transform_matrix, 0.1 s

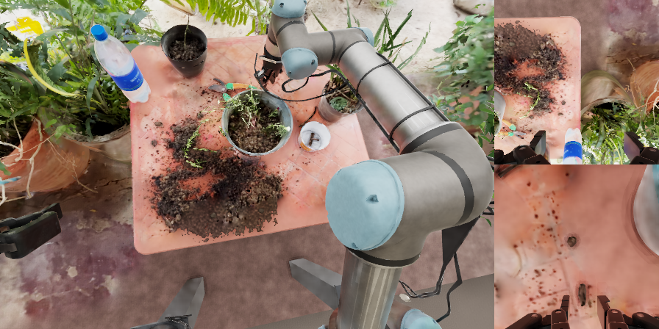R 782 -135 51, 0 0 -100, -47 88 0, 34. L 376 360 413, 45 1 -89, 3 100 2, 87. Camera 315 77 773, 24 -12 -96, -16 -98 8
right matrix: -0.885 -0.466 0.001 0.782 -0.466 0.885 0.004 -0.135 -0.003 0.003 -1.000 0.051; gripper: 0.034
left matrix: -0.893 0.026 0.448 0.376 0.033 0.999 0.008 0.360 -0.448 0.022 -0.894 0.413; gripper: 0.087

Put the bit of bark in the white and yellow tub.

right matrix: -0.882 -0.471 -0.005 0.783 -0.471 0.882 0.004 -0.135 0.002 0.006 -1.000 0.048
